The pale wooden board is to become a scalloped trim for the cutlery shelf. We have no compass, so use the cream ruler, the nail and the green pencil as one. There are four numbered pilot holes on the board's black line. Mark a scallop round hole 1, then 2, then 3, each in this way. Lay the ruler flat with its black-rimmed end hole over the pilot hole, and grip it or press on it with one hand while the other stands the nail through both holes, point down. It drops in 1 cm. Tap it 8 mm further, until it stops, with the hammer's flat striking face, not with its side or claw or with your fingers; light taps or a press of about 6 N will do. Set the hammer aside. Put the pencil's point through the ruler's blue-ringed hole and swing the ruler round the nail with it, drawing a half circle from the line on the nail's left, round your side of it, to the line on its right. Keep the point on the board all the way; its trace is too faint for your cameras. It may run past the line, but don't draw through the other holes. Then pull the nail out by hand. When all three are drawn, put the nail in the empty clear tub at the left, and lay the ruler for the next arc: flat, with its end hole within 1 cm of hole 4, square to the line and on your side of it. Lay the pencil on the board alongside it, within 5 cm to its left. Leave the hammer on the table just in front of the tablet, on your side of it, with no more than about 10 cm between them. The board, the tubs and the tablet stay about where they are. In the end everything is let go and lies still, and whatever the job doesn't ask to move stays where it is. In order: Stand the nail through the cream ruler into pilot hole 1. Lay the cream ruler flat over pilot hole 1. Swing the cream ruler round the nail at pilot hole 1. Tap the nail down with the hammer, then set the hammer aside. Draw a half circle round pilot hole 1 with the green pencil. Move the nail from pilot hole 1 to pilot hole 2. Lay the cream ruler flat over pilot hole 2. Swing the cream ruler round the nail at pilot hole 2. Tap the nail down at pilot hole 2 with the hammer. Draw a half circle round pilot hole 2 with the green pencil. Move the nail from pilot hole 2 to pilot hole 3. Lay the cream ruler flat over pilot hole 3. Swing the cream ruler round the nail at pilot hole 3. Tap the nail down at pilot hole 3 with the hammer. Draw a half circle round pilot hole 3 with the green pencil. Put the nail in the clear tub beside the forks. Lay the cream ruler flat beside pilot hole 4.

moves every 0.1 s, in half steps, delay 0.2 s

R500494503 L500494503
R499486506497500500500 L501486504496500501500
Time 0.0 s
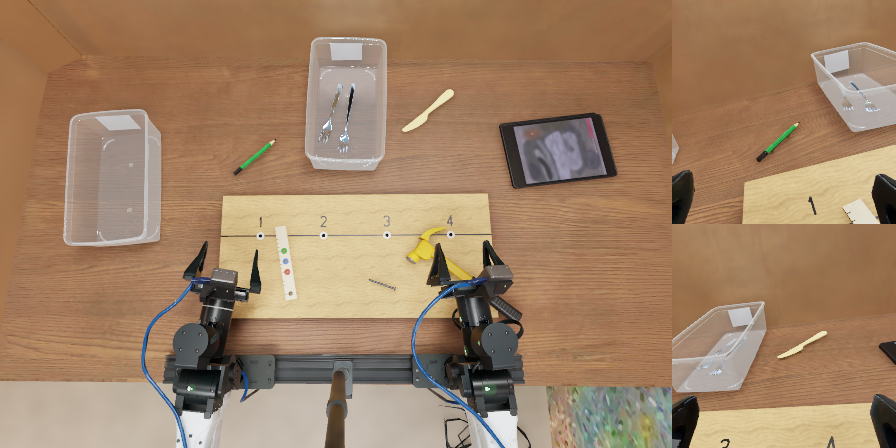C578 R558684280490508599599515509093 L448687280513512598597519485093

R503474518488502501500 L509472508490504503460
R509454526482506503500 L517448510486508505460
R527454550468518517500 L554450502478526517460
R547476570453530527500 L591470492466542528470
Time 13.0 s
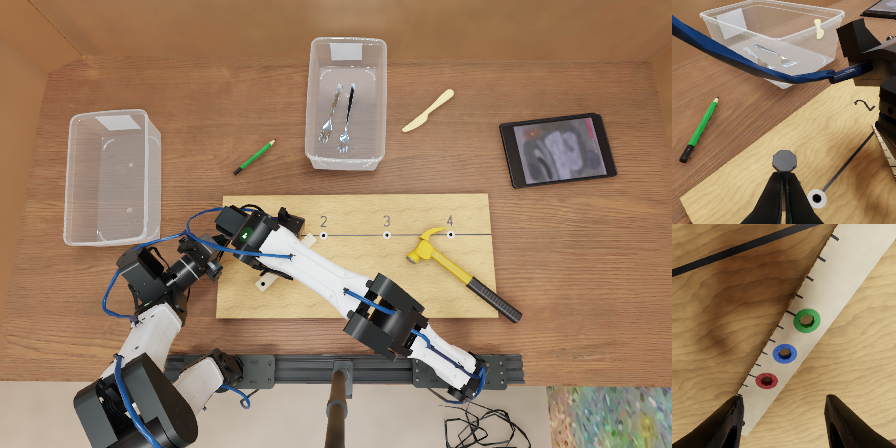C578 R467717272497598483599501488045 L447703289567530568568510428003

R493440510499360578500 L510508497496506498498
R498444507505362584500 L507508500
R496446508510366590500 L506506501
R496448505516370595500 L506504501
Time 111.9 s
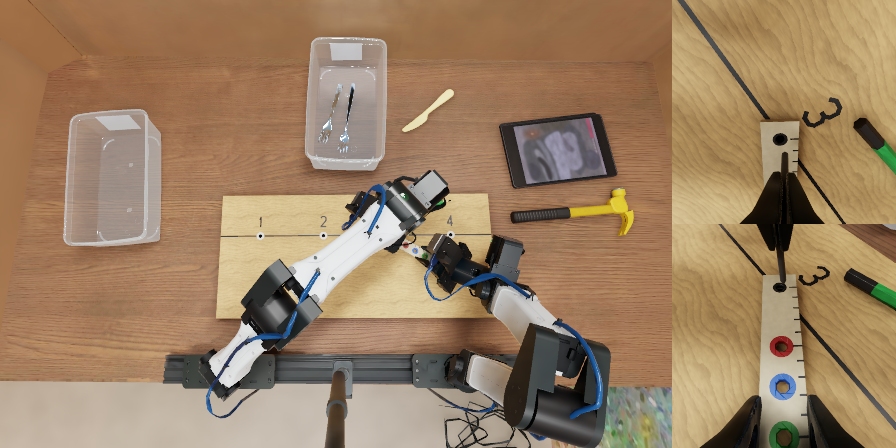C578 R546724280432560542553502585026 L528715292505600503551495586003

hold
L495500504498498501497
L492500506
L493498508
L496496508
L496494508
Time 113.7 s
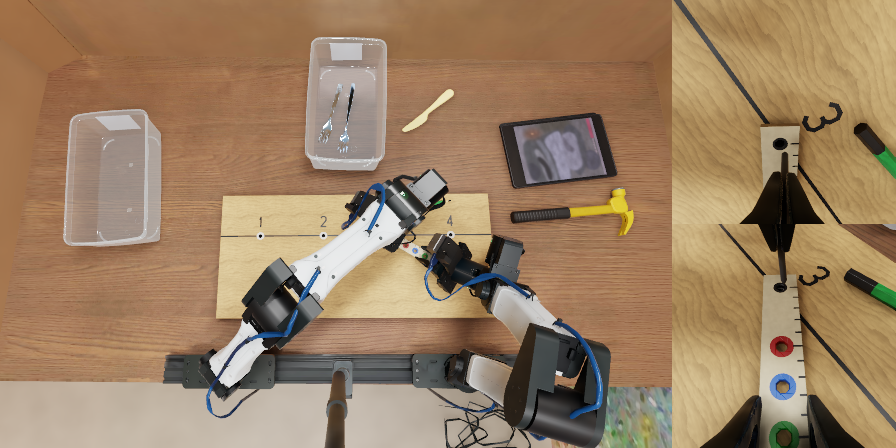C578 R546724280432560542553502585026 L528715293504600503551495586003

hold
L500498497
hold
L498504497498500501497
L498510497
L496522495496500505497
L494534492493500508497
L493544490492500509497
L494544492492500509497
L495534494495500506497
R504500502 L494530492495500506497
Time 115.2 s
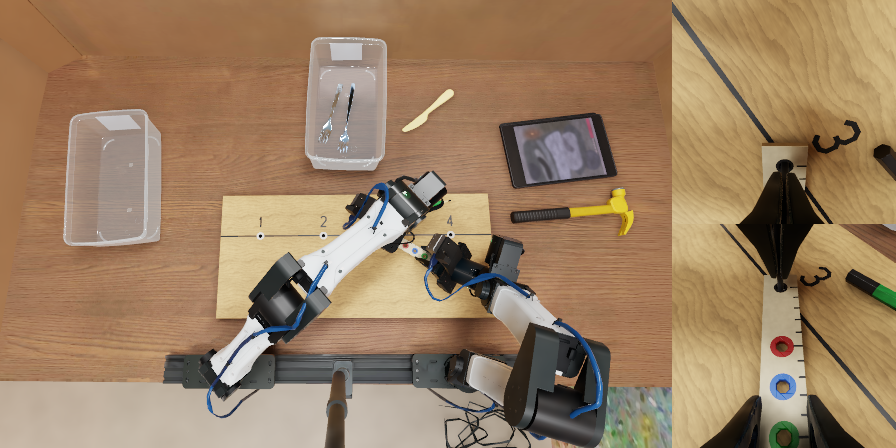C578 R546724280431560542553501585026 L527721292501600500551500586003

R504500502 L502494496
R504500502 L502494496
R502500503 L502498496
R502500503
L502498496
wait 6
L502498499502500499540
L502498499502500499540
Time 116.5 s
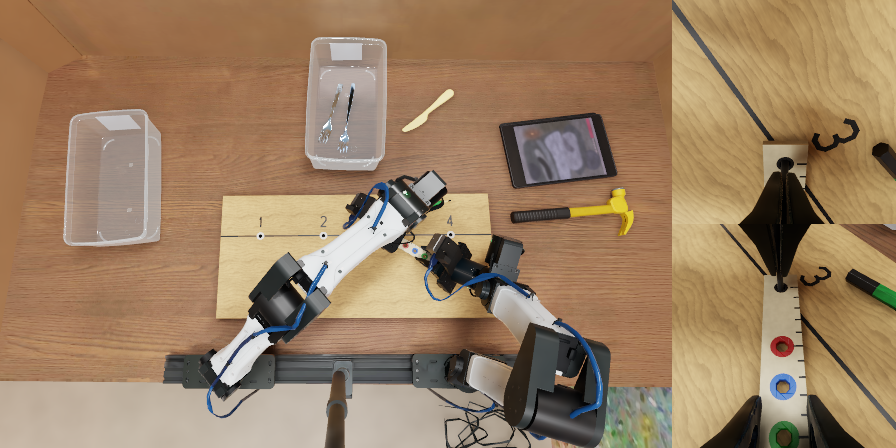C578 R546724280431560541553502585026 L527720292501600500551500586003

L500498497502500499524
hold
hold
hold
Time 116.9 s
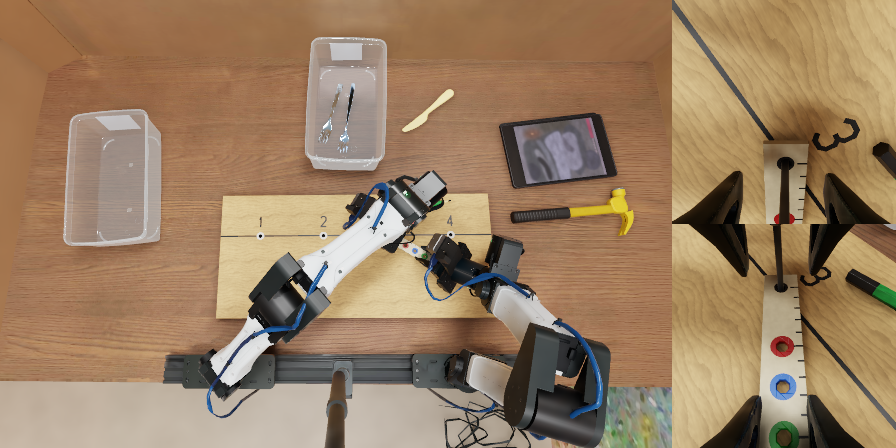C578 R546724280431560541553502585026 L528720292501600500551500586043

hold
L498496501
L501494502
R503498500502502499525 L502502503
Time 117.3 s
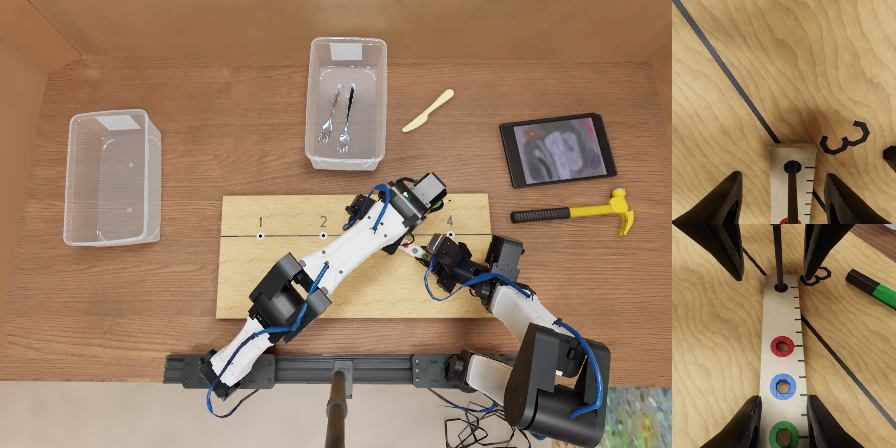C578 R546724280431560541553502585026 L527721291500600499551501586043

R506498501500502500525 L505512504
R524480495496508498520 L503526500498500504500
R540462493494512499500 L499536498495500506500
R580454507486536495500 L498548497493500508500
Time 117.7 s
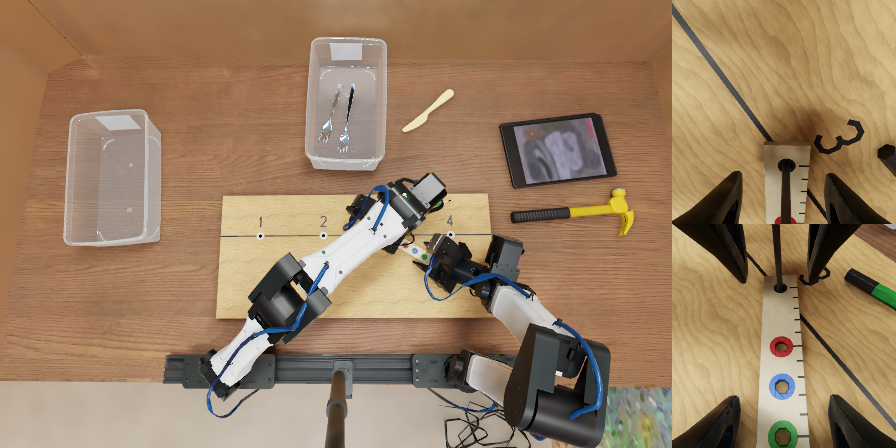C578 R547724279432562540554504584049 L528721292502600500551499586043

R607448530484554495500 L495560496493500510500
R636458548472580493500 L492566493491500512500
R649474553462598496500 L491568492490500513500
R658486552458614501500 L494552495493500510477
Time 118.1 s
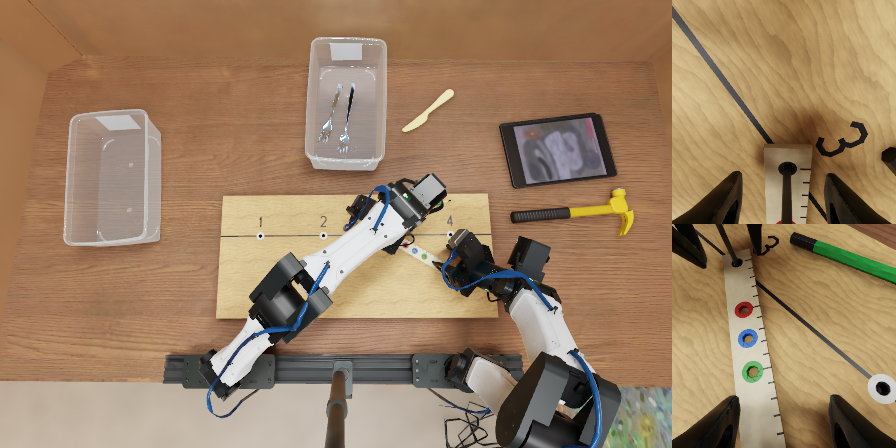C578 R563719281448572547575511566049 L528724291500600499551501586043

R664494550456624505500 L495540496495500506477
R670500548462632509500 L499524498496504505489
R677500547469636508500 L499514498498510504495
R682498546480640507500 L500510500500540503495
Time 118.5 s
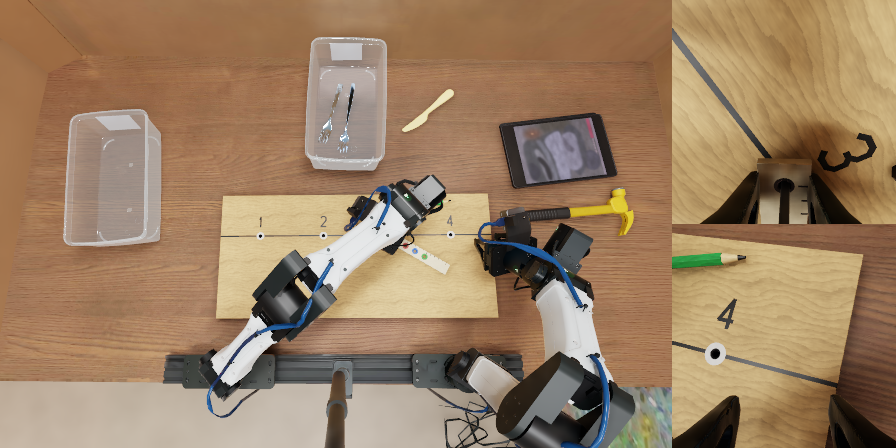C578 R588717289481585550598517509049 L528725292500600499551501586025

R685496547491642504500 L501508502500570503495
R683494545501642502500 L500508500500606503505
R684494542509644498500 L501506502500632503500
R678494537519638496500 L501506502500650503500
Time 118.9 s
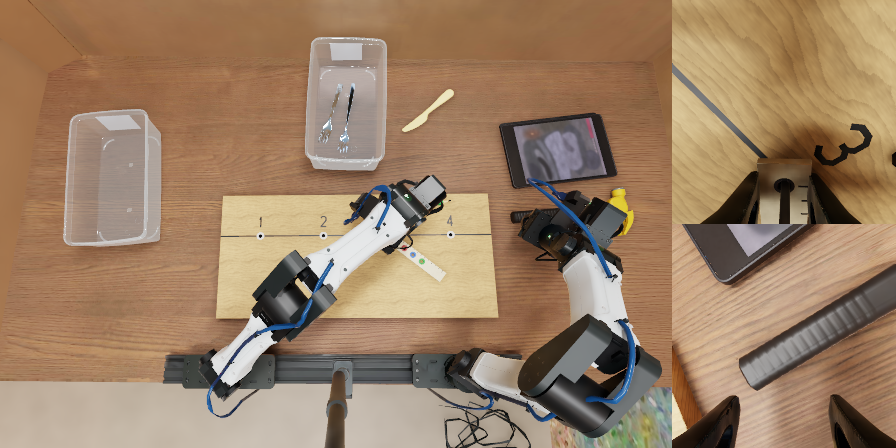C578 R616717298515589542581513443049 L528725291500600499571501570025

R670494533526632491500 L501506502500660503500
R629494519524604492500 L501506502501664502500
R594494509522578493500 L501504502501664502500
R556494501516548495500 L501504502500666503500
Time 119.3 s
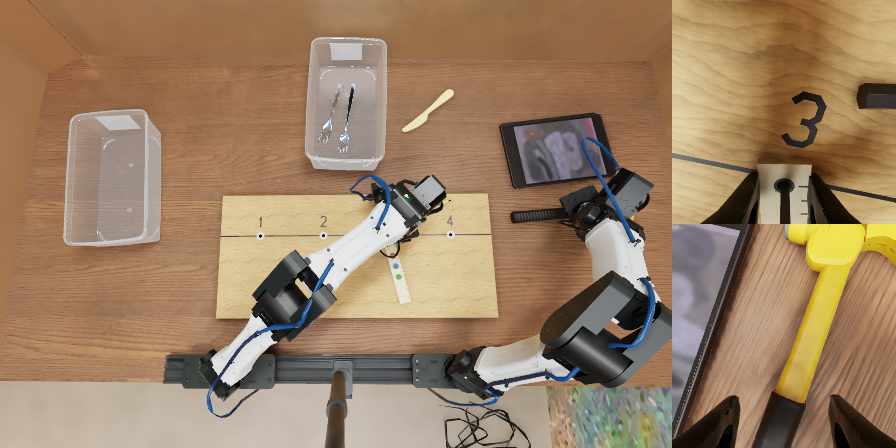C578 R642717306544585529532515406049 L528725291499600499600501504025

R533496500512528499500 L498504501500666503500
R518500501507514500500 L501504502498666501500
R515502504506508501500 L501504502498666501500
R512504503504504502500 L502504503498660501500
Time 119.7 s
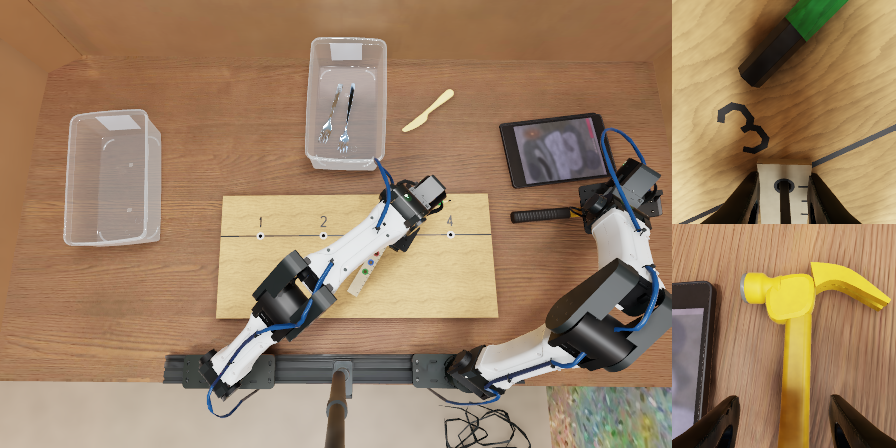C578 R647716306551583523514519403049 L528725290499600499573500432025

R511504504 L502502503498652501500
R507504502 L502502503498620501500
R502502503 L502504503498590501500
R501502504 L502504503498556501500
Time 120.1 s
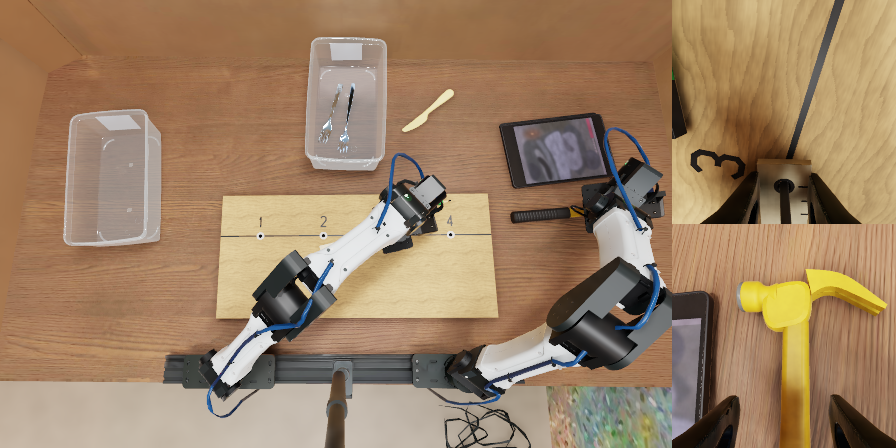C578 R649717306552583522512519403049 L527725291498600500509500400025

R499500506 L502504503498532501500
R498500504 L502504503497518500500
R498500504 L502506503497510500500
L502506503498506501500
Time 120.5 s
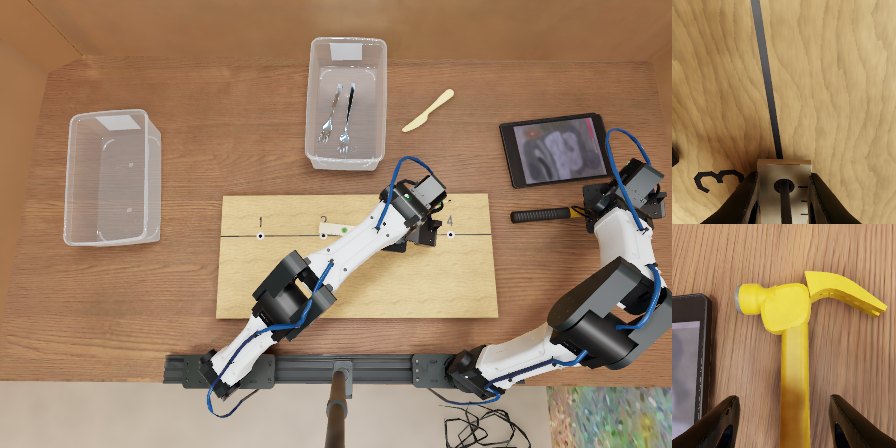C578 R649717306551583523512520403049 L527725291498600500487500401025

L501504502
L502504503
L504508502
L504510502
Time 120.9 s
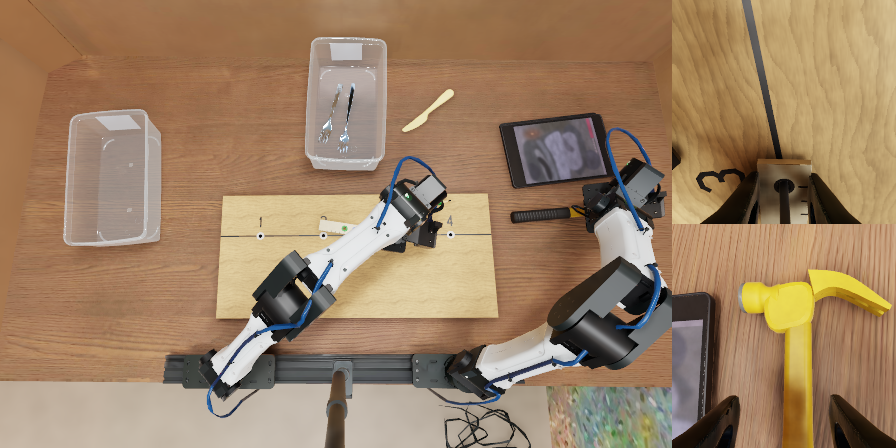C578 R649717307551583524512521403049 L527724291498600500484500401025

L500514500
L499514498
L499512498
L500506500
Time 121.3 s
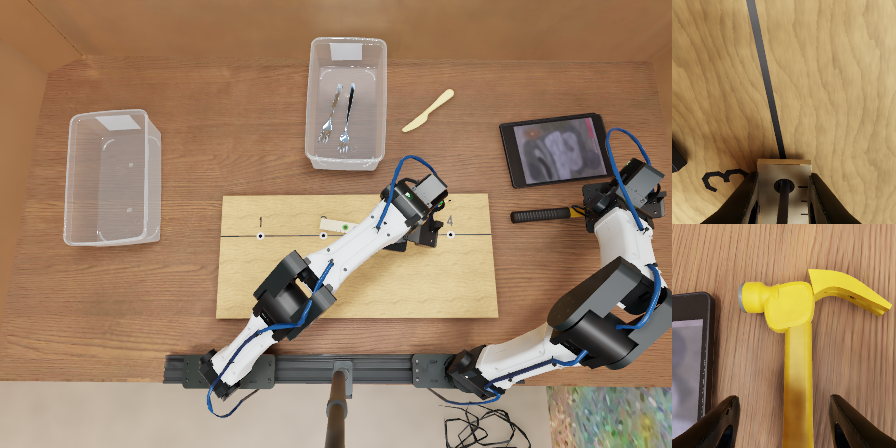C578 R649717307551583524512521403049 L527724291498600500484500401025

hold
hold
R500508500 L500498500
R501516502 L500496500
R500540500495500504500 L504486502502500496514
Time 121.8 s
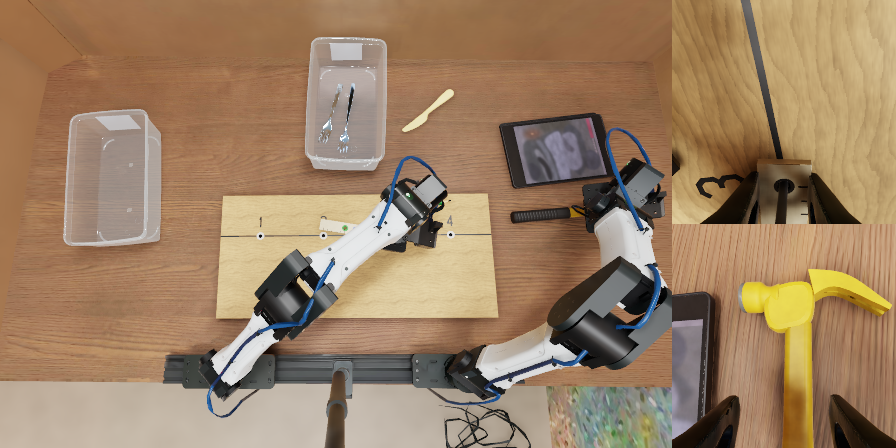C578 R649717307551582524512521403049 L527725291498600500484499401025

R498562497492500506500 L504476502504500495509
R498568497492502506500 L501440502507498490500
R496562495492502506500 L500406500509498486500
R495550494494502505500 L488378501512486483500
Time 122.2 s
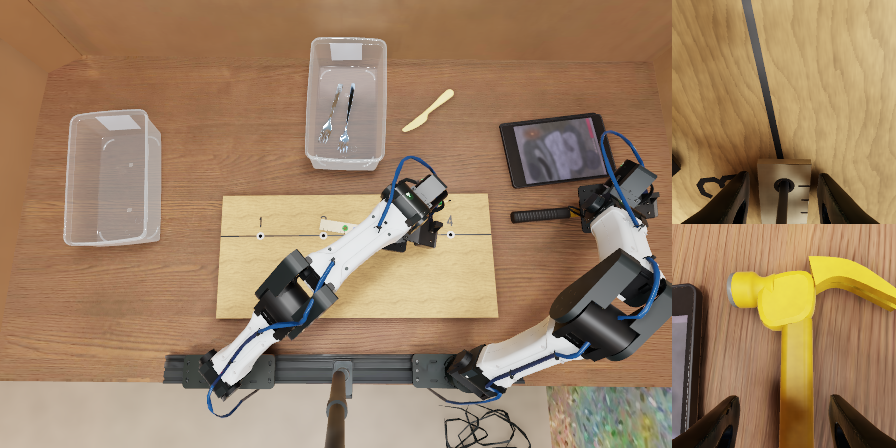C578 R649725307549584522512519402049 L527725291498600500484499401035

R494544492494502505500 L480362503514472479500
R493540490495502506500 L464390505511448482500
R488546487492502509500 L446430498502428489500
R485544484492502509460 L432468496494414495500
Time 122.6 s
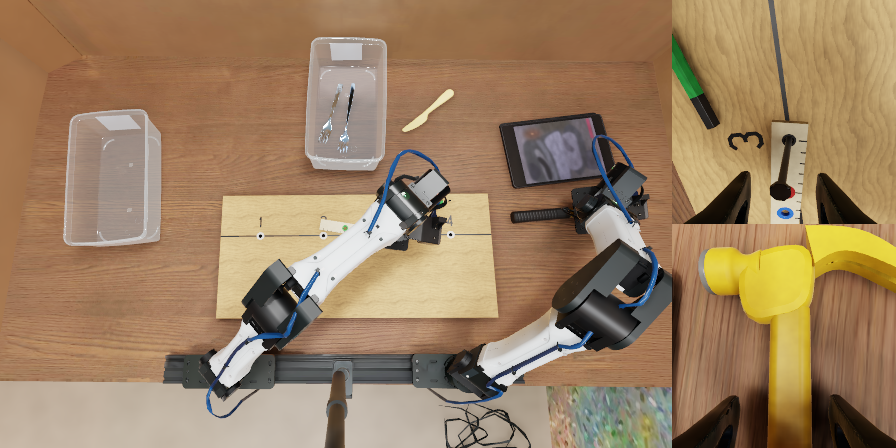C578 R650729308549585521511517402049 L527711291504600505490505401035

R484544482492502509460 L428482494491406494500
R482532486494500509472 L431478494492404493500
R482524489498500507478 L436468498497402492500
R483510490498500507478 L440464500498400491500
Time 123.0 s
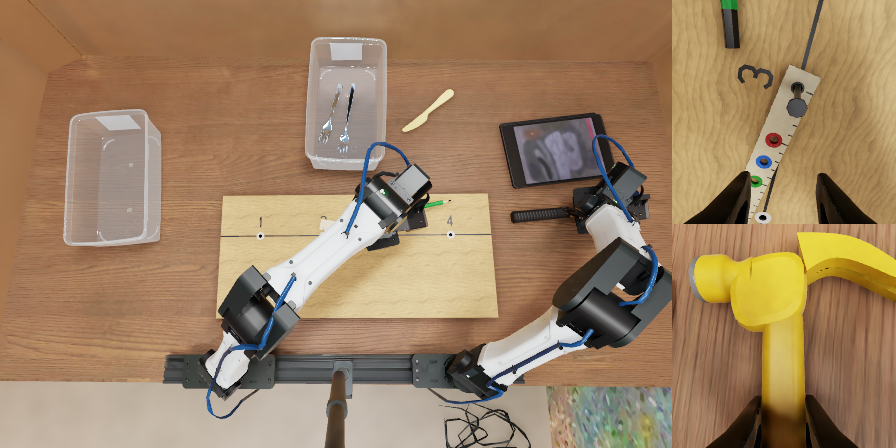C578 R651729307550584519510516402022 L516709290502600503534502406035

R483498490498500507478 L439468498498400491500
R475464494499498508490 L439472498500400493500
R470428497500494507490 L438474497500400493500
R446398498506474501490 L439474498500400493500
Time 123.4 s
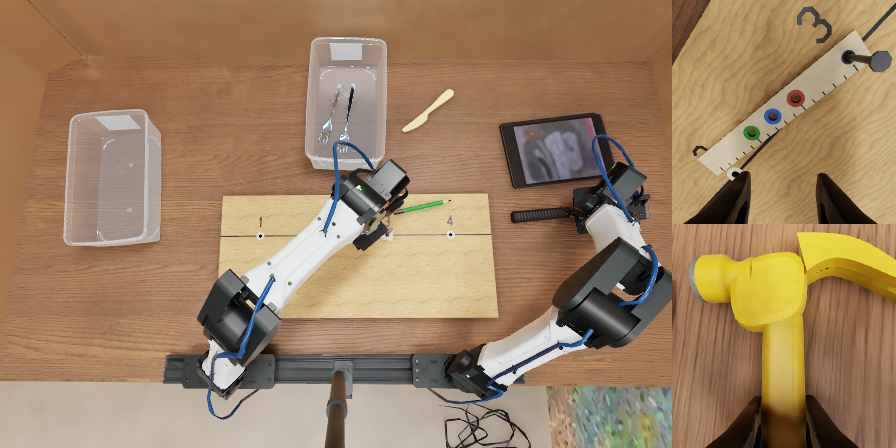C578 R650729307549585518510515402023 L507707291501600502573500432035

R430366507514454492490 L438474497501400494500
R403356510521420482490 L438476497501400494500
R384356515524392472490 L439476495499400496500
R368378511523374460490 L438478497499398496500
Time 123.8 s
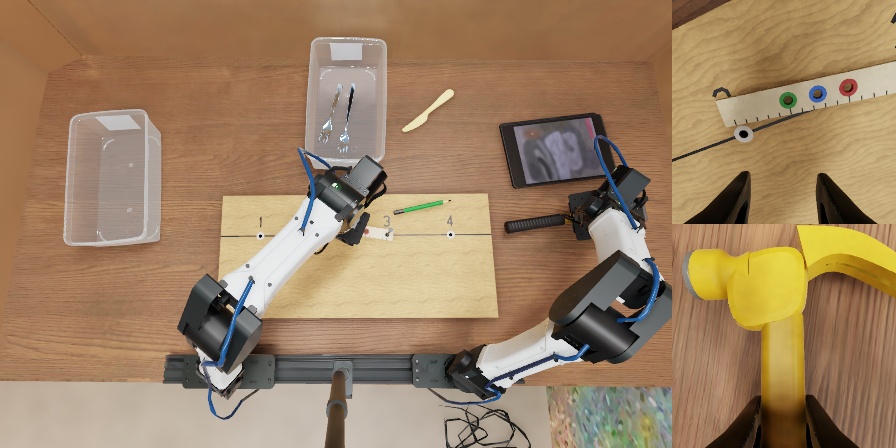C578 R640720303543587525525515404023 L499706291501600501596499473035

R359402505520366453490 L436478495500398497500
R355420503520366443490 L434480492500400497500
R354424504524366435490 L436480491500400497500
R353424507531370427490 L436480491500400500500
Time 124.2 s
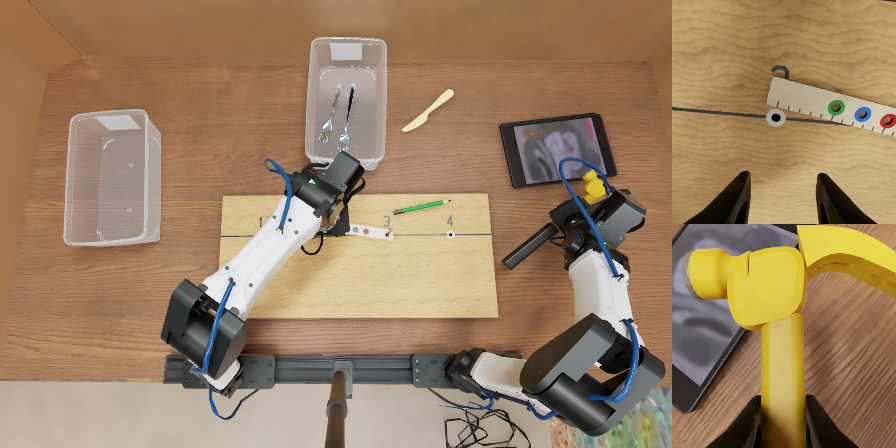C578 R623707301533575557576514437023 L490705292501600500598499521035

R351422504536372421490 L436480491500400500500
R351426501540376413490 L440482490500404500500
R350430497545380409490 L440484487500408500500
R351436494549386406490 L453484487500428500500
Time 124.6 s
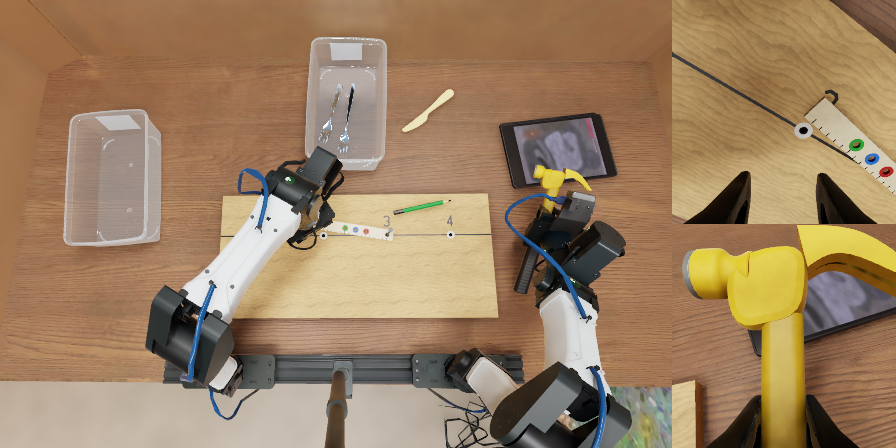C578 R604700301514556582599487492023 L482704293501600499577500564035

R350440490554390405490 L464486485500448500500
R350444487560394403490 L476488485503468500500
R352446483564398402490 L481488484503480500500
R353452477570400403490 L485488486503488500500
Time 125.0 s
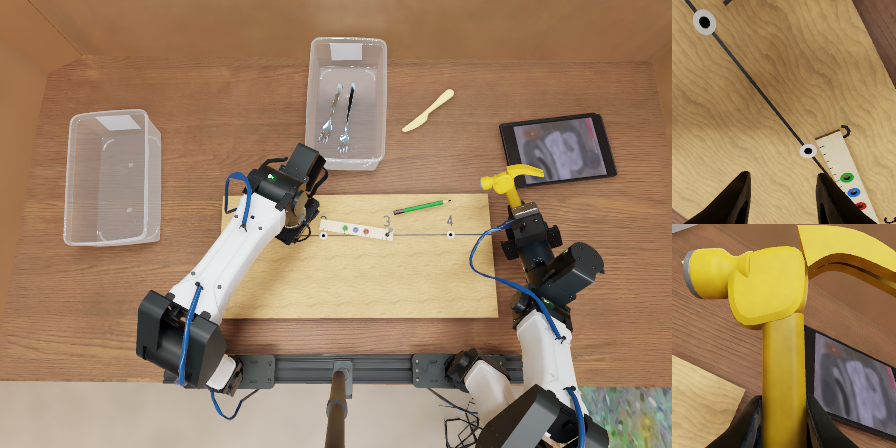C578 R586693302488534593576443531023 L477703293501600499556501583035

R354460472574404405490 L486488488503492500500
R349476468567408420490 L486488488503494500500
R342490463561412435490 L486488488503494500500
R365494463545428457490 L488488491
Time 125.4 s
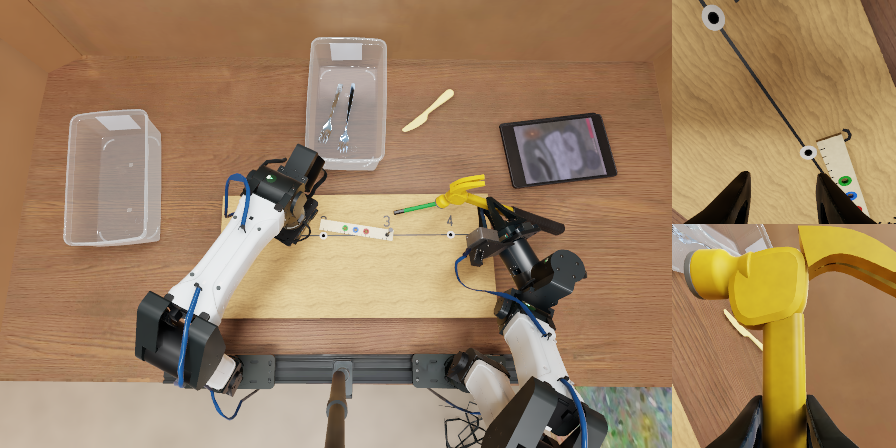C578 R567687302456515588526408529023 L477703292501600499553501585035

R394496465531446472490 L492494496
R436494471521468484490 L495500496
R463488478517480490490 L498502497
R480490483514488492490
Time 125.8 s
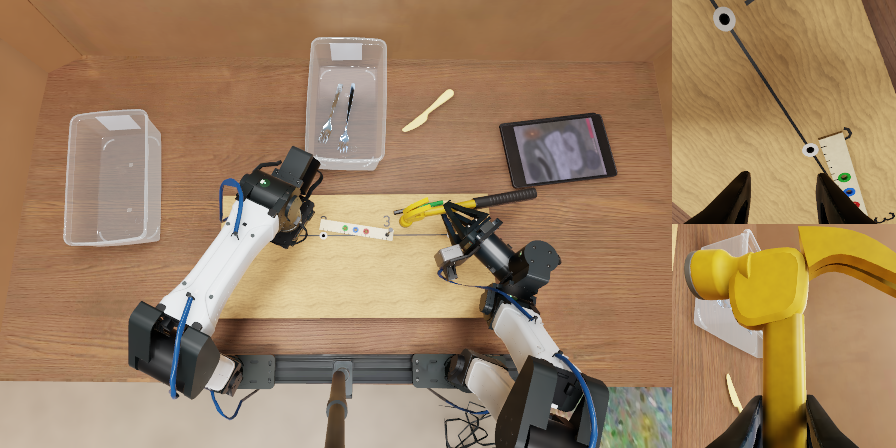C578 R550687299433512574504402519023 L476702292501600500551499586035

R482490483511490494490
R482490483511490494490
R482490483511490494490
R484490485509492496490
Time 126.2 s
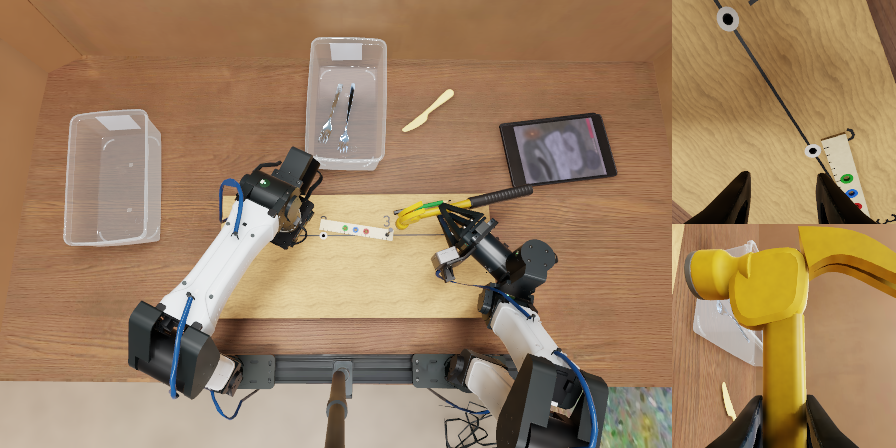C578 R550687299433512573502402518023 L476702291501600500551500586035

R489488488508494497490
R495488494506498498490
R499492498
hold
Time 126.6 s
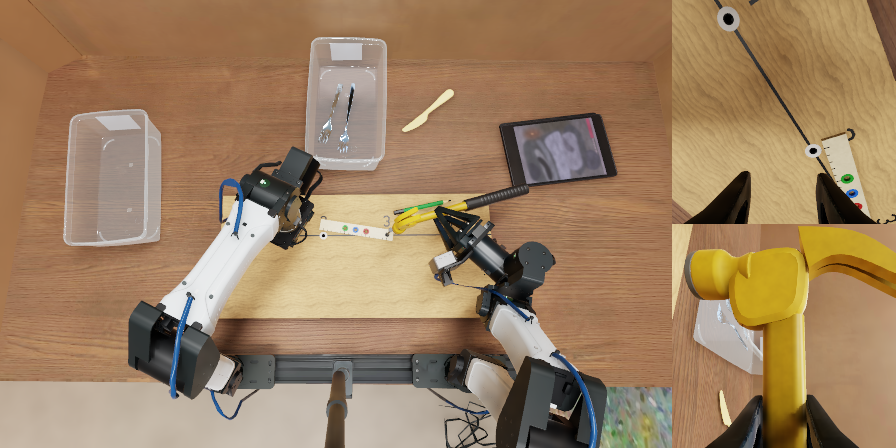C578 R548686297430510571500401514023 L476702291501600500551500586035

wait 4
R500510503499500498490
R496520505497498500490
R494546509496496498490
R491572512492494499490
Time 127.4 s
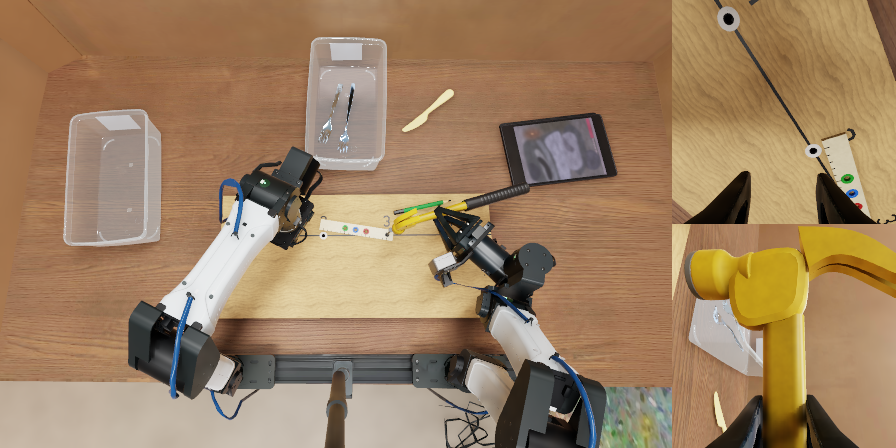C578 R547686297429509570499401512023 L476702291501600500551500586035

R492582509487492500490
R494576505488494501490
R498558501492496499490
R499548498492498499490
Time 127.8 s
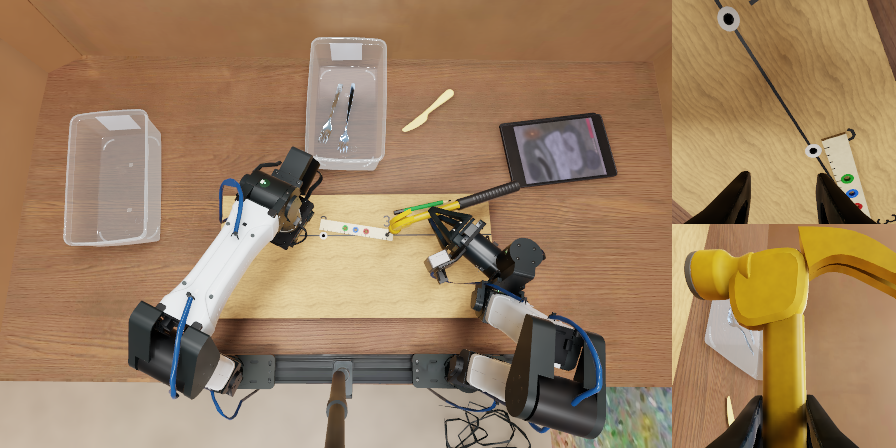C578 R546696299428511568498401514023 L476702291501600500551500586035

R499538496492500499490
R501536494492500499490
R504538495490502497490
R505538496490504497490
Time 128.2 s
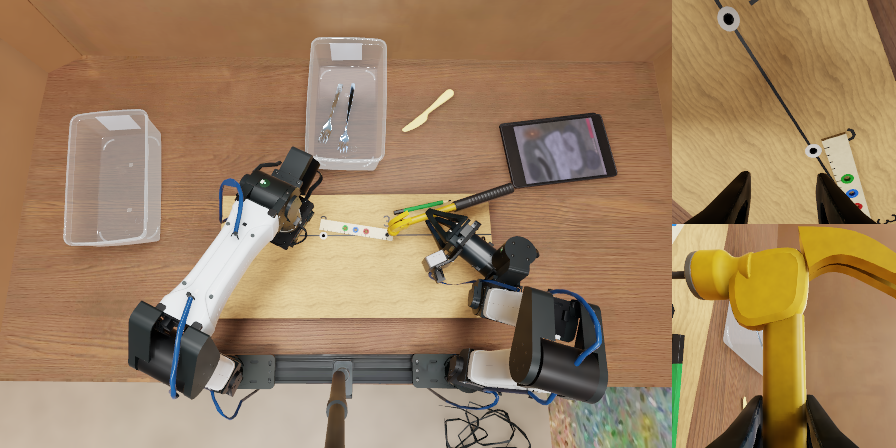C578 R546701299428513568497401516023 L476702291501600500551500586035

R505542496490504497490
R505550496490504497490
R508552497488506497490
R510550497488508497490
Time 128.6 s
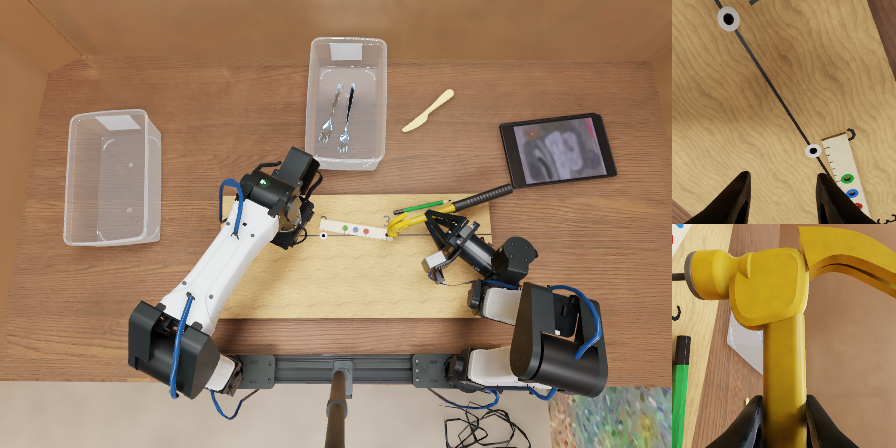C578 R546701299427513567497401516023 L476702291501600500551500586035

R508532497490506497490
R508522497493504498490
R505498496496500501490
R503474500500498503490
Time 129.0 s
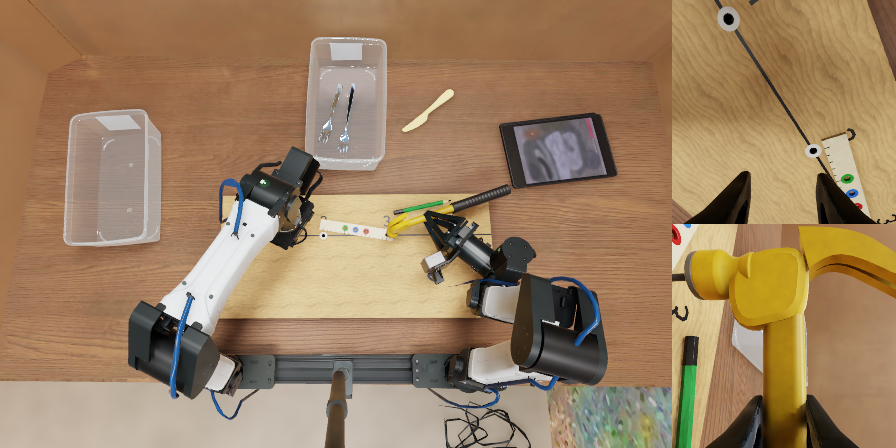C578 R546703299427513567497401516023 L476702291501600500551500586035

R512440503504502502490
R524410505507506502490
R564408512499524508490
R598420521489540516490
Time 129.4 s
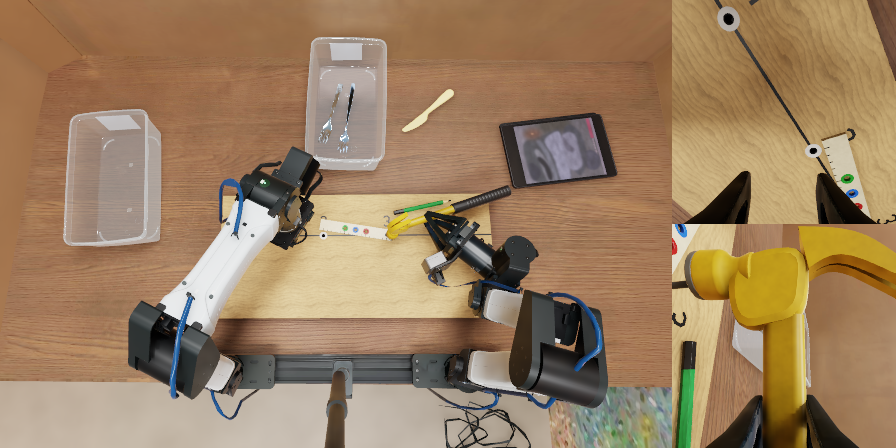C578 R546698297428515567498402520023 L476702291501600500551500586035

R622450529466560535490
R628468531450572550490
R631482532442580566490
R635484534441586571490
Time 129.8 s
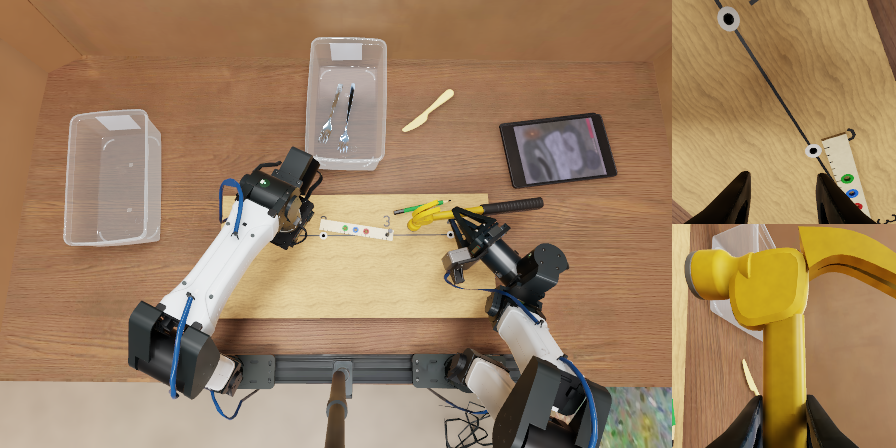C578 R561692298445520581517408534023 L476702291501600500551500586035

R638486534446592578490
R641488535450596580490
R644490532455600581490
R649492529461604582490
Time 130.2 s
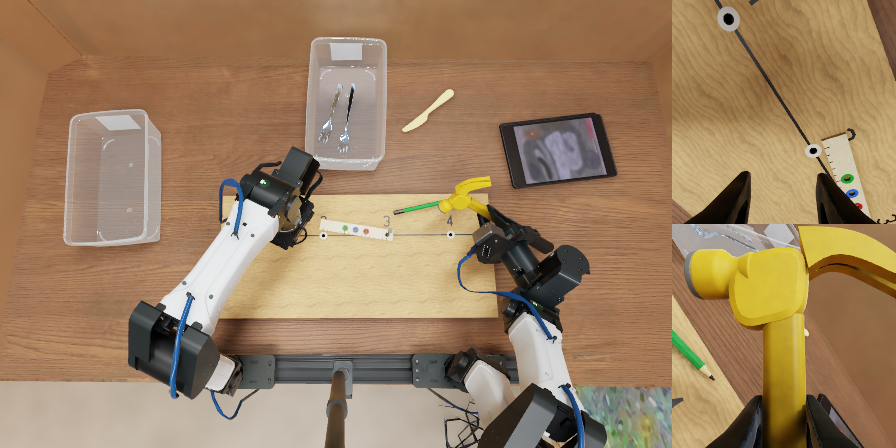C578 R577695299469534589559433546023 L476702291501600500551500586035

R653500528465610581490
R654512525467614582490
R656518521471620579490
R659518519478626574490
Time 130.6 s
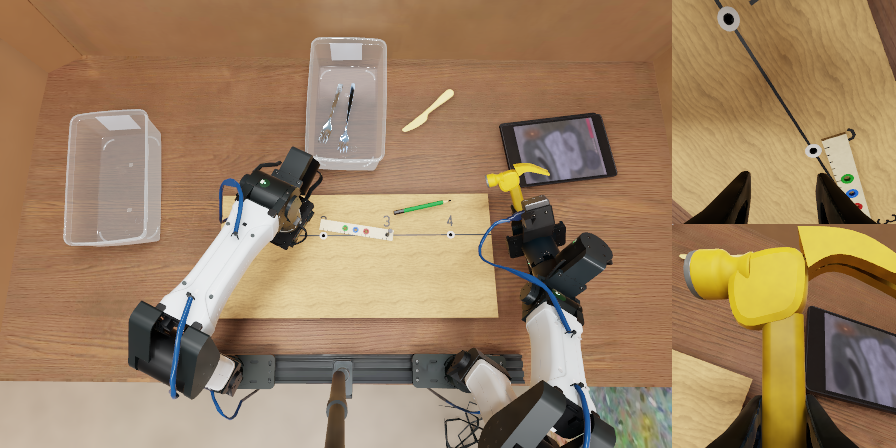C578 R597699302500554584597478514023 L476702291501600500551500586035

R662520516485632566490
R665524514488636561490
R664532510492642553490
R666536506495646544490
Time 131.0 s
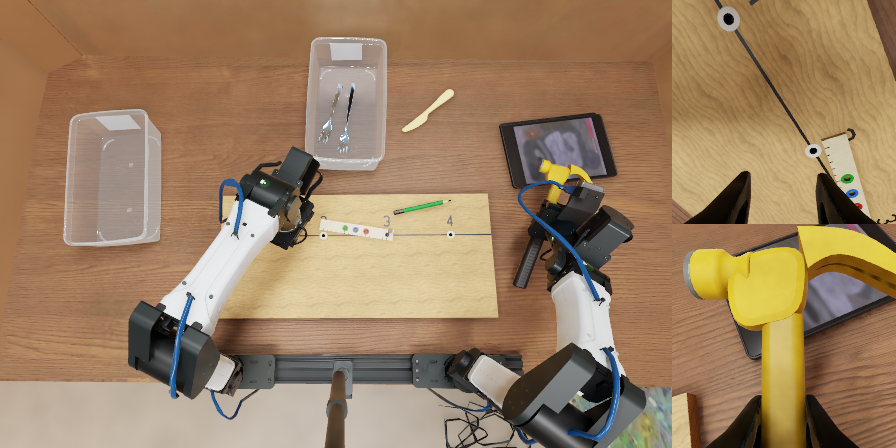C578 R617705305523573565590509457023 L476702291501600500551500586035

R662544504500642530490
R659550499503636520490
R631542492504606509490
R605530487506580501490
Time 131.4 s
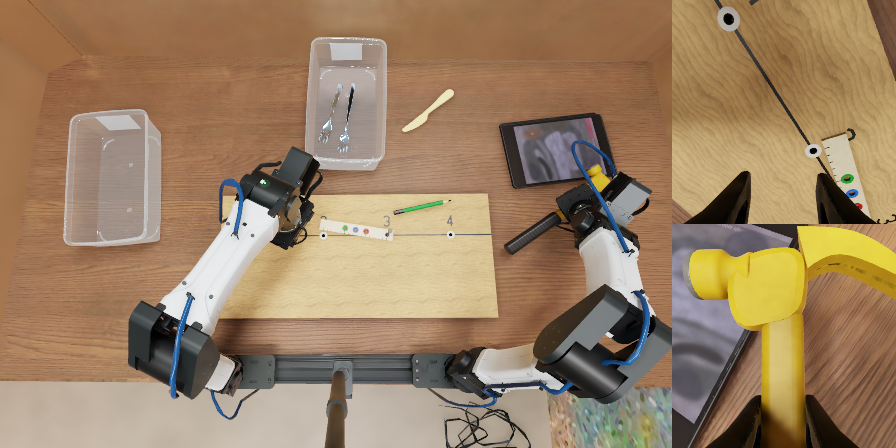C578 R638715309540584537544518412023 L476702291501600500551500586035

R570508487505552496490
R548494491504534495490
R537488492501522494490
R532490493501518494490
